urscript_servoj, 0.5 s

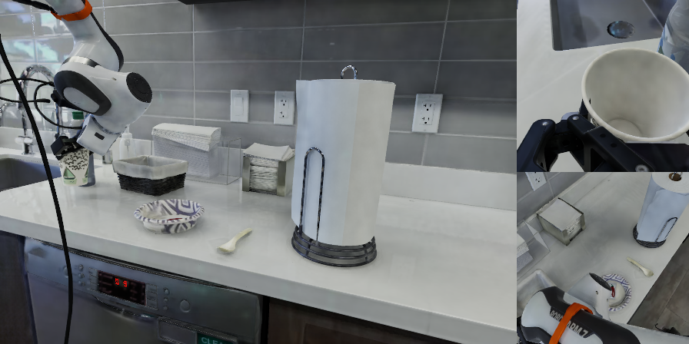R joints 59 13 -31 -129 92 127 48, 463 412 120, -1 85 -53, 100 0 -1, 80. Camera 2 -456 290, 83 50 -23, 52 -85 3
servoj([1.0214, 0.2294, -0.5479, -2.2488, 1.5976, 2.2096, 0.8359])
rq_move(23)

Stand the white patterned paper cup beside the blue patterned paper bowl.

servoj([0.8801, 0.1477, -0.6596, -2.3498, 1.4162, 2.0683, 0.7673])
rq_move(24)
